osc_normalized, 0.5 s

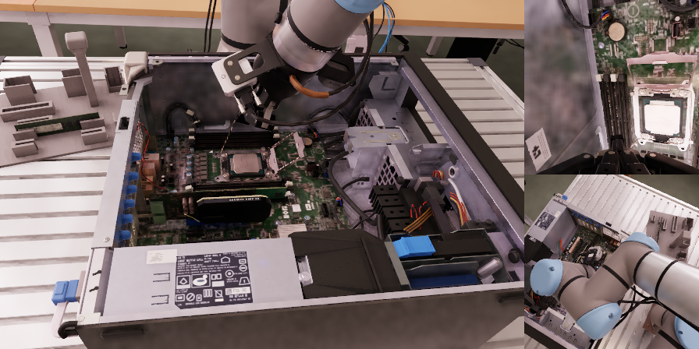R 277 -32 94, -36 -32 -88, 93 -11 -34, 0. Camera 771 -91 474, -68 13 -72, 12 99 7

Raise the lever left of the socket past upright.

[0.010, -0.104, -0.004, 0.000, 0.000, 0.000, 1.00]
